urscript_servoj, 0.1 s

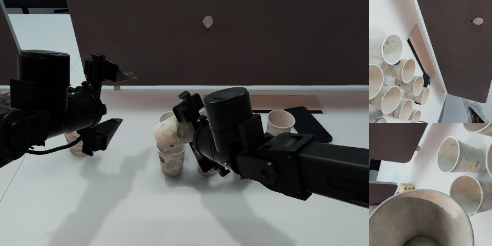R joints 42 94 68 2 14 79, 408 8 192, 80 42 -43, -25 -41 -87, 66. L joints -21 80 66 -7 5 -83, 426 128 245, 81 -41 -41, 35 -22 91, 81. Camera -34 11 583, 76 0 -65, 0 -100 0
servoj([0.7294, 1.6364, 1.1947, 0.0433, 0.2396, 1.3785]) # right
rq_move(62) # right
servoj([-0.3626, 1.3999, 1.1557, -0.1308, 0.0920, -1.4462]) # left
rq_move(18) # left

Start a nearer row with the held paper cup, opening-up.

servoj([0.7890, 1.6993, 1.0798, 0.2253, 0.3142, 0.8445]) # right
rq_move(90) # right
servoj([-0.1446, 1.4264, 1.1338, -0.1090, 0.3034, -0.8395]) # left
rq_move(15) # left
